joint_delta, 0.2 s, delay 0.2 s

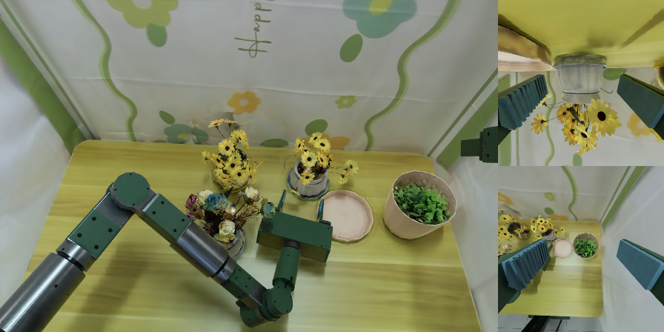R joints 92 113 -97 -109 36 -44 158, 386 -363 403, 56 2 -83, 4 -100 0, 86. L joints 7 112 33 -93 -16 93 56, 472 -124 47, 91 -21 -35, 23 97 0, 86. Camera 64 -17 818, 55 3 -84, 6 -100 0

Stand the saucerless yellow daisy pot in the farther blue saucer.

L507497467472512536528500
